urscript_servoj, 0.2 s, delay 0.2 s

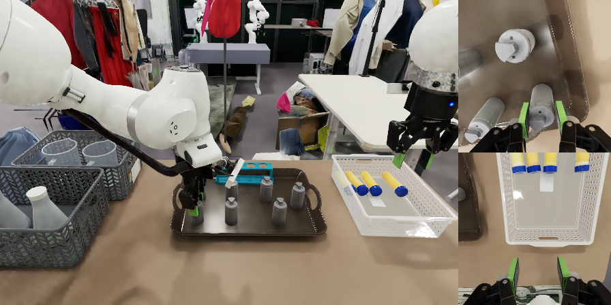R joints 8 -11 -7 -123 -1 113 4, 498 -400 208, -1 1 -100, -1 -100 -1, 54. L joints -25 15 -6 -112 2 129 70, 517 85 60, 0 -1 -100, -98 21 0, 34. Camera -17 0 532, 86 0 -51, 1 -100 0
servoj([0.1351, -0.1951, -0.1167, -2.1555, -0.0129, 1.9779, 0.0634]) # right
rq_move(92) # right
servoj([-0.4433, 0.2705, -0.1092, -1.9592, 0.0422, 2.2481, 1.2195]) # left
rq_move(152) # left

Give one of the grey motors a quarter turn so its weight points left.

rq_move(93) # right
servoj([-0.5347, 0.2746, -0.0175, -1.9471, 0.0277, 2.2366, 0.3820]) # left
rq_move(254) # left
